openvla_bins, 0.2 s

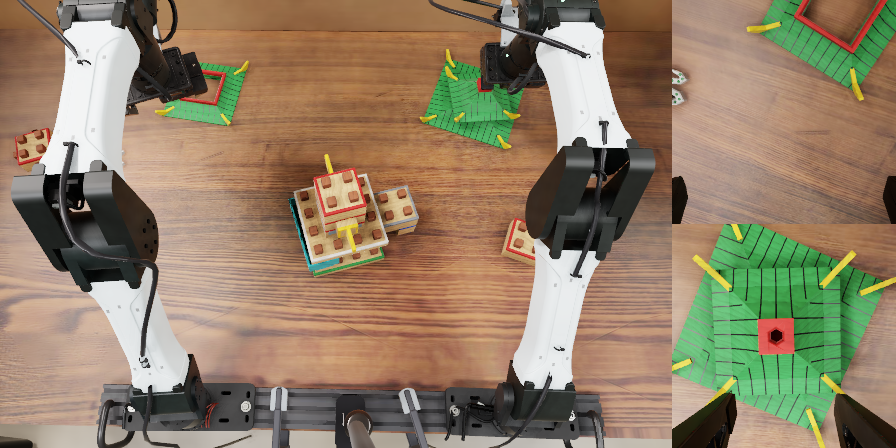R 288 -254 863, 2 2 100, 100 -3 -1, 47. L -275 -200 788, -11 14 98, 93 -32 15, 94. Camera 837, -1 -36 -93

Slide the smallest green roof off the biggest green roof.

128 128 128 128 128 128 125 108 126 132 130 127 127 255
